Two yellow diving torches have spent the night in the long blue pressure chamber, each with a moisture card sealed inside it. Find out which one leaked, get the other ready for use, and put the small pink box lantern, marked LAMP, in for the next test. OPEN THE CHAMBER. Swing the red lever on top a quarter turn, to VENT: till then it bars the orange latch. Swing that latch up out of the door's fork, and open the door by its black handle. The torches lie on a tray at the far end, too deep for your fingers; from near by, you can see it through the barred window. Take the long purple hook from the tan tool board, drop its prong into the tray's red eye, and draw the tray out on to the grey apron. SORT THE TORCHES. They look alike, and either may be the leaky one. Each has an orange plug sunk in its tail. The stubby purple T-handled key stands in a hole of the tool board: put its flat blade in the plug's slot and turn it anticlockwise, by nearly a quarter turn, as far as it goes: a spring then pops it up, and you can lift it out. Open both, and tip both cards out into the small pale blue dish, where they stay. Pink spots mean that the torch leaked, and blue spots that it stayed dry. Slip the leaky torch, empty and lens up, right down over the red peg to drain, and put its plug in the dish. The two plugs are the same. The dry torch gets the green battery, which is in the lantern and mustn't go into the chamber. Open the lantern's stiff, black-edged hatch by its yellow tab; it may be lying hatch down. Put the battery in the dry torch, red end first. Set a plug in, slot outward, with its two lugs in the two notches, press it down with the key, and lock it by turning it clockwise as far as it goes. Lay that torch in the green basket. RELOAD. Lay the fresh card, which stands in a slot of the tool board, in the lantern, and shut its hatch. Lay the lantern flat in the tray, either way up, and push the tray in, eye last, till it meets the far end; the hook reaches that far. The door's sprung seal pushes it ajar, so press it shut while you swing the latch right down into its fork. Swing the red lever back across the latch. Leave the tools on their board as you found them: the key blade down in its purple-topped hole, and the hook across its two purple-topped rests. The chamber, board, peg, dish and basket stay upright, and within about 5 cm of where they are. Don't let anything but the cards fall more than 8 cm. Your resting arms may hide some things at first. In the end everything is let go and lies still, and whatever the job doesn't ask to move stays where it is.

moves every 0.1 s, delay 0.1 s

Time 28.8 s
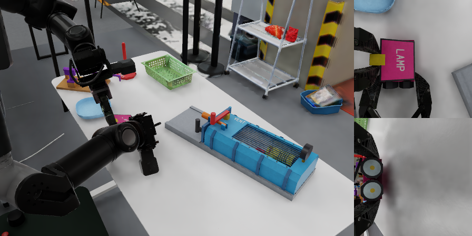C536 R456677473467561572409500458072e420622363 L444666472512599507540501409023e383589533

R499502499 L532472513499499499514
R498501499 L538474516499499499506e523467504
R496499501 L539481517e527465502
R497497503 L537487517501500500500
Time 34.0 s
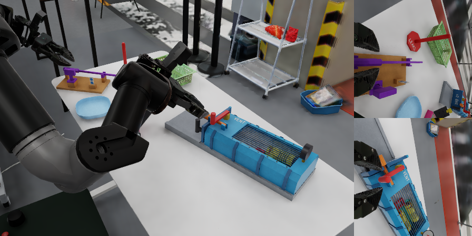C536 R521640454572565526533501406035e457599354 L386660570581557486483500402034e309556540

R502500499
hold
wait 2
R506505502 L499502497501501500500
R512511504 L499504495
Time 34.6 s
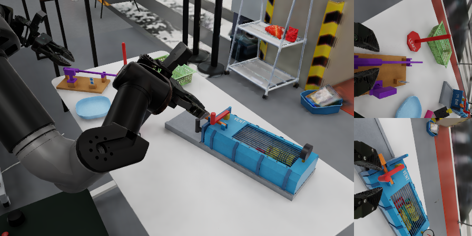C536 R523641454572564525533500406035e457599355 L386660570581557486482501402034e310557541

R514515505 L499511496500502501500
R515516506 L499517498
R511512505 L499518499
R506508503 L497518499
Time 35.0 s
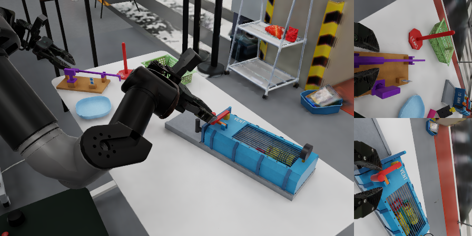C536 R528646455572564525533500405035e458600357 L387665569581557485481501402034e313559542

R502503502500499500476 L497511499500500501466
R500501501500499500476 L497505499500500501466
R499500501500500500482 L498500500500500500476
R499501501499500500493 L499500500500500500484
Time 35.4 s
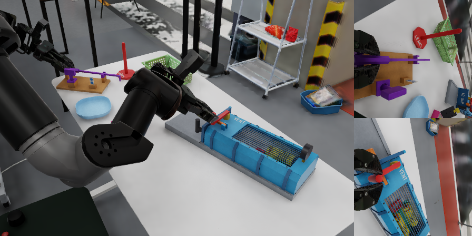C536 R529647456572564526533501406016e458600358 L386668569580557485481500402017e316561544

R499501500499500500495 L499500500500500500484
R499501500500500500495 L499500500500500500484
R499501500500500500495
R502501498500496500505
R506501495500492500500
